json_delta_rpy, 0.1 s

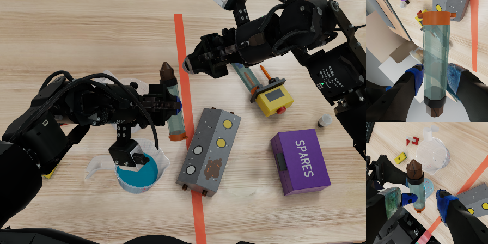R 351 39 254, 14 56 -82, 47 -76 -44, 40. L 310 72 186, 25 -78 -58, 33 63 -70, 27. Camera 1 202 865, 37 -20 -91, -8 -98 18

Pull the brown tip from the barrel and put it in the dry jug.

{"right": {"position": {"x": 0.4, "y": 1.9, "z": 0.0}, "rotation": {"roll": -0.1, "pitch": 0.2, "yaw": 0.1}}, "left": {"position": {"x": -0.9, "y": -0.7, "z": -1.1}, "rotation": {"roll": 0.2, "pitch": 0.1, "yaw": -0.4}, "grip": 0.00}}
